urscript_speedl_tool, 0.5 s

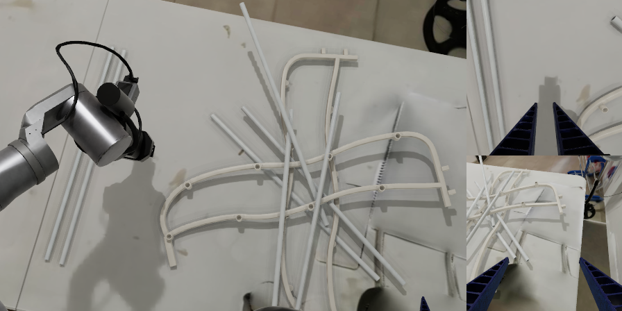R 380 1009 36, -4 56 83, 100 1 5, 103. L -199 1083 325, 8 98 18, 98 -4 -20, 25. Camera 1162, 0 96 28, 100 0 0

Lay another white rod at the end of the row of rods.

speedl(in_tool([0.000, 0.000, 0.000, 0.00, 0.00, 0.00]), a=5) # right
rq_move(0) # right
speedl(in_tool([-0.051, 0.269, -0.020, -0.12, 0.05, -0.02]), a=5) # left
rq_move(193) # left
